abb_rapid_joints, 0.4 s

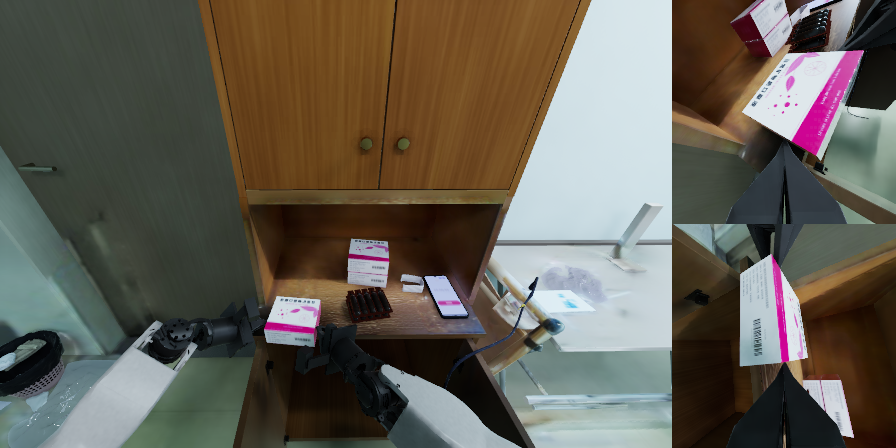R joints -22 -28 54 112 40 -32 17, 555 97 42, 79 55 -28, 41 -14 90, 0. L joints 1 45 -8 -108 6 17 46, 577 243 32, 57 -64 -51, -82 -43 -38, 0. Torso joints -485. Base. Camera 151 62 582, 86 0 -51, 0 -100 0
T_ROB_R: MoveAbsJ [-21.6,-27.6,54.3,111.6,39.6,-31.6,17.1], vmax, fine, tool0;
T_ROB_R: g_MoveTo 0.0;
T_ROB_L: MoveAbsJ [1.3,45.4,-7.9,-108.3,5.9,17.2,45.8], vmax, fine, tool0;
T_ROB_L: g_MoveTo 0.0;
Set_torso [-485.0];
Set_base [0.0,0.0,0.0];

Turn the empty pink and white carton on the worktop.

T_ROB_R: MoveAbsJ [-19.7,-29.0,55.9,113.3,43.9,-31.1,13.9], vmax, fine, tool0;
T_ROB_L: MoveAbsJ [1.1,45.2,-6.2,-108.1,6.8,16.0,47.5], vmax, fine, tool0;
Set_base [-0.2,0.0,0.0];
